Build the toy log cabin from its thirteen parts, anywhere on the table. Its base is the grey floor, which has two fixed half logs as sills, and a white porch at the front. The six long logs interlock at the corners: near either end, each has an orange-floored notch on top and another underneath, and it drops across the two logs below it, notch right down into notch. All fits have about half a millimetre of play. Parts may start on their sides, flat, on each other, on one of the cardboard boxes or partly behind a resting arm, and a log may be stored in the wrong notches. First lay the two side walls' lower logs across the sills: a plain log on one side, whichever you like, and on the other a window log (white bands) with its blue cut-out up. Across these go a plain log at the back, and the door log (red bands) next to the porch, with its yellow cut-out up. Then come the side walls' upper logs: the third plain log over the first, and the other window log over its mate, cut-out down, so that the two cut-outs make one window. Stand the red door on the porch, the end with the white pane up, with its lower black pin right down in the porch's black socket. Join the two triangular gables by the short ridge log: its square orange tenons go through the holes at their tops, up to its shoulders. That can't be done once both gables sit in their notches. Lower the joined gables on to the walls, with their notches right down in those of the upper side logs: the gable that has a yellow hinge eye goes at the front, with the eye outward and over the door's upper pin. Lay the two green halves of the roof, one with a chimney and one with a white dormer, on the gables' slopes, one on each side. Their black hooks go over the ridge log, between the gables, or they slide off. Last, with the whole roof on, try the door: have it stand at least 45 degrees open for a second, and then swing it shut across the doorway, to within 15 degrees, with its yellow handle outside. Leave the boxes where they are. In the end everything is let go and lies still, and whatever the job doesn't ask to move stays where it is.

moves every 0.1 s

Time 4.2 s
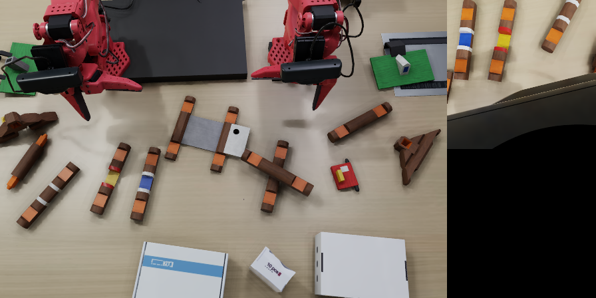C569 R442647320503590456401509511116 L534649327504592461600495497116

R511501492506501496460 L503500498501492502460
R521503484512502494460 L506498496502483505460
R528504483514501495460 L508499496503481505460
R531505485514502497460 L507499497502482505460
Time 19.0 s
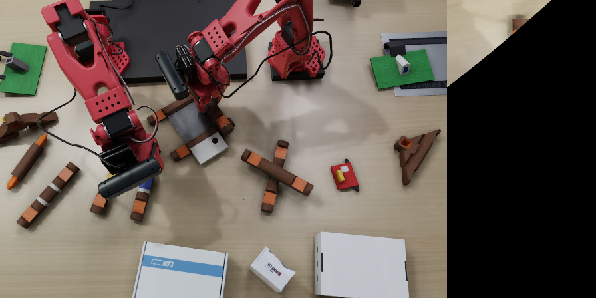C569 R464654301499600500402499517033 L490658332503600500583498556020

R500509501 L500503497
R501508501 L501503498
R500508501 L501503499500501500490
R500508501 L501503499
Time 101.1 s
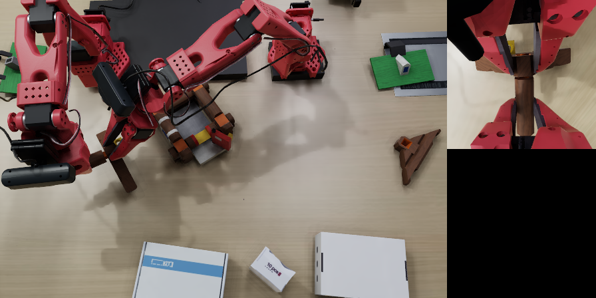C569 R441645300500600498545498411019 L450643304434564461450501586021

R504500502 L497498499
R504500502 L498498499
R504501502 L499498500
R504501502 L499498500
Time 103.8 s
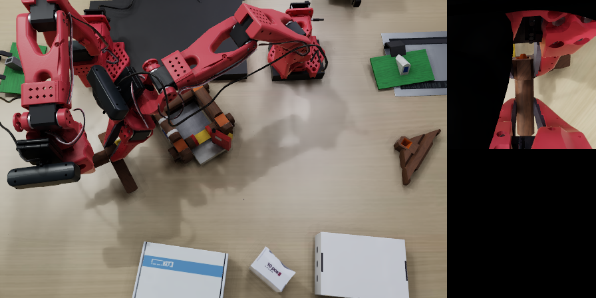C569 R442646300500600497545498411019 L450644304439571464450501586021

R501503501 L499496500
R500502501 L499496500
L499496499
L499497500
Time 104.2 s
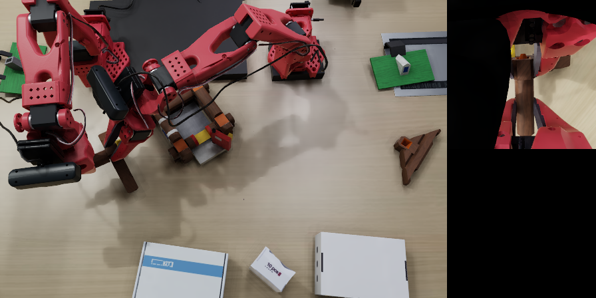C569 R442646300500600498546498411019 L450645304440571464449501586021

L499497500
L499497500
L500498500
L500498500
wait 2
L499498501499501501514
L498497502499501501511
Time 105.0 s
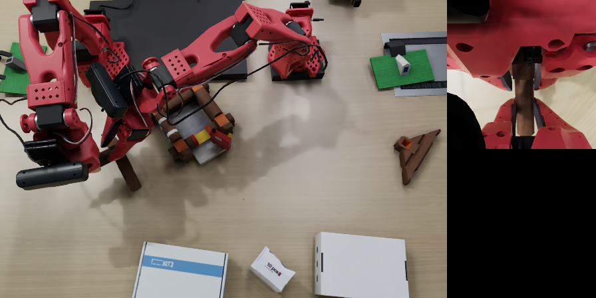C569 R445647301500600499551499414019 L448641304435566463450501587027

R497500499 L500500502500500499508
R491499497499505500490 L506513499503499495500
R494499498499503500490 L507515499503499494500
R497499499 L507516499503499494500
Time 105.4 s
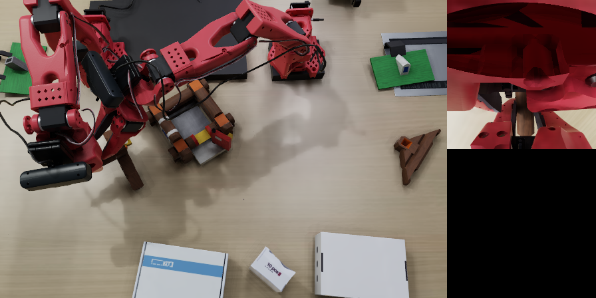C569 R444647301500600500550500413019 L447638305432563462451501587031

R498499499 L507517499503499494500
L507516499503499494500
L506512499503499495500
L504510500502499496500
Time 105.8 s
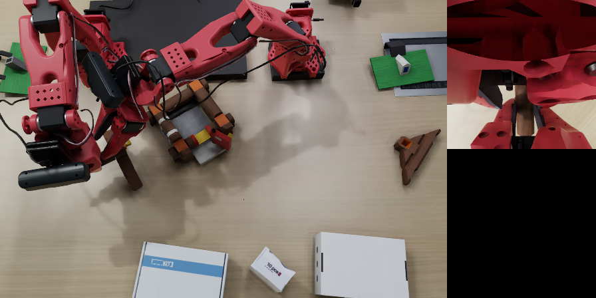C569 R444647301500600500549500413019 L447638305433564462451501587031

L503507500
L502505500
L502504500
hold
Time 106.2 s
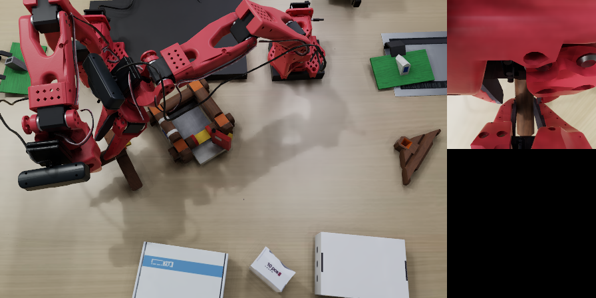C569 R444647301500600500549500413019 L447640305434565463451501587031

hold
hold
hold
L509493501
L518486502500498500500
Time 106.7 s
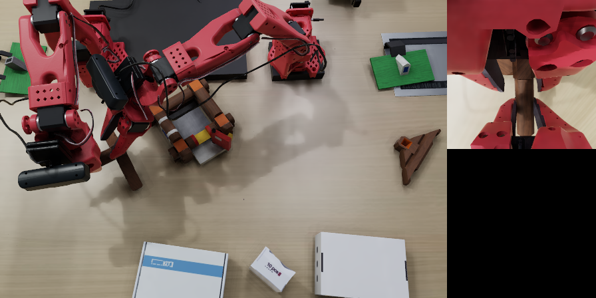C569 R444647301500600500549500413019 L450640306436568463451501587031

L525485492501494499500
L529494484503490496500
L525497485503491497500
L524499485503491497500
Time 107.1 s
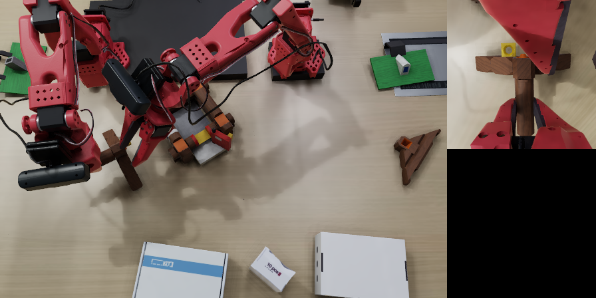C569 R444647301500600500549500413019 L460637300442570458441500581031

L526501480503489497500
L529501476503488497500
L516499487502493498500
L518499489502493498500
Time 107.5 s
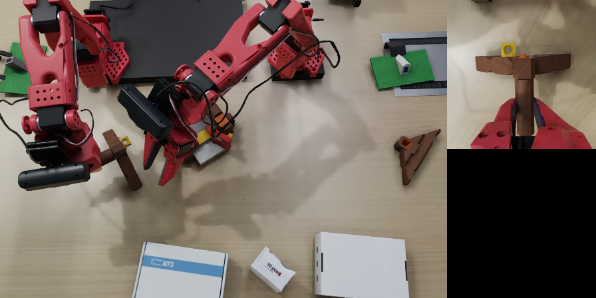C569 R444647301500600500549500413019 L470638293452575454431500572031

L526500485503490498500
L531500480503487498500
L531501484504488497500
L532501486504488497500
